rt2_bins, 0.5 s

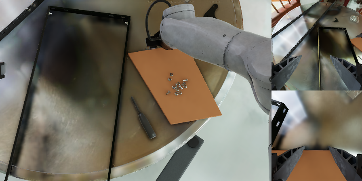R 575 -179 12, 35 1 -94, 3 -100 1, 66. L 460 297 217, 54 -16 -82, -26 -97 1, 83. Camera 91 -14 874, 36 -5 -93, -14 -99 0

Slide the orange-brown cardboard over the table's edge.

0 91 126 128 128 128 128 51 128 128 128 128 128 128 0
